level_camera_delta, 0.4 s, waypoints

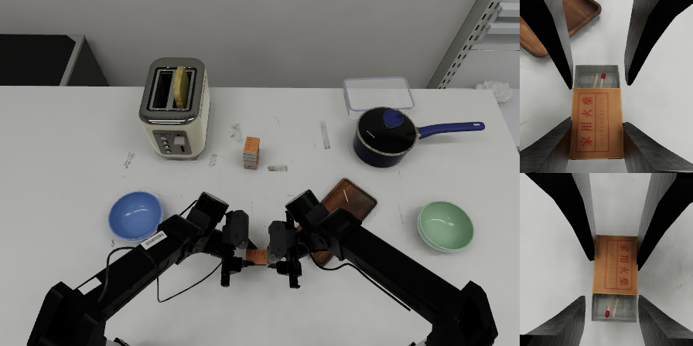R 33 839 256, -57 82 -1, -1 1 100, 41. L -16 841 258, 70 72 -3, -3 -2 -100, 37. Camera 902, 0 87 50, 100 -1 0

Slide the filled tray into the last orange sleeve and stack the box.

R520506503500502510499 L500500500500500500498
